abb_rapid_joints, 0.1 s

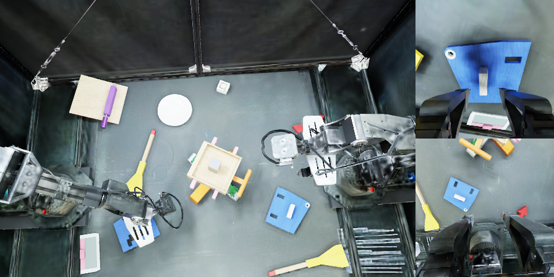R joints -1 -31 22 0 86 0, 3 -228 275, 0 21 -98, 100 1 0, 43. L joints -15 7 36 -12 61 -32, -107 237 36, -12 29 -95, -93 -38 0, 42. Camera -160 -4 981, 32 -1 -95, -7 -100 -1
T_ROB_R: MoveAbsJ [-0.7,-31.2,21.7,0.0,85.6,-0.4], vmax, fine, tool0;
T_ROB_R: g_MoveTo 43.3;
T_ROB_L: MoveAbsJ [-15.0,7.2,36.1,-11.8,60.7,-31.9], vmax, fine, tool0;
T_ROB_L: g_MoveTo 42.4;

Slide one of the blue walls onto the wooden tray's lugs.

T_ROB_R: g_MoveTo 44.4;
T_ROB_L: MoveAbsJ [-15.1,8.3,36.7,-11.8,60.2,-31.7], vmax, fine, tool0;
T_ROB_L: g_MoveTo 41.4;
